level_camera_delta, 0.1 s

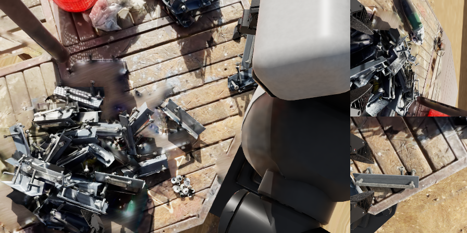R 243 1072 430, 7 100 -4, 98 -8 -18, 52. L -292 957 -126, -56 58 60, 73 0 69, 92. Camera 1165, 0 99 17, 100 0 0

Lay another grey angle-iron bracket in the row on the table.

R505504506501503500499
